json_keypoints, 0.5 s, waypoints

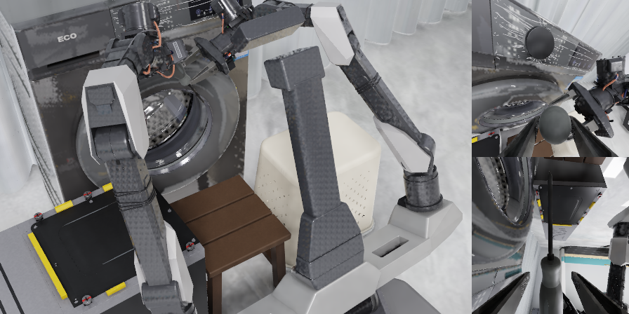R 402 46 722, 1 94 -35, -100 -2 -8, 50. L 393 89 766, 55 -59 -60, -41 -81 42, 32. Camera -581 575 1467, 61 -42 -67, -56 -83 0
{"right": {"points": [400.8, -66.2, 763.9, 436.7, 46.9, 724.7, 367.0, 45.7, 719.5]}, "left": {"points": [327.5, 159.0, 838.2, 382.1, 67.4, 777.3, 403.8, 109.9, 755.4]}}

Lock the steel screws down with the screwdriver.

{"right": {"points": [392.2, -116.2, 767.5, 424.6, 0.9, 738.2, 362.4, -10.2, 708.4]}, "left": {"points": [334.3, 176.7, 825.6, 403.3, 111.7, 751.2, 408.6, 129.4, 743.5]}}
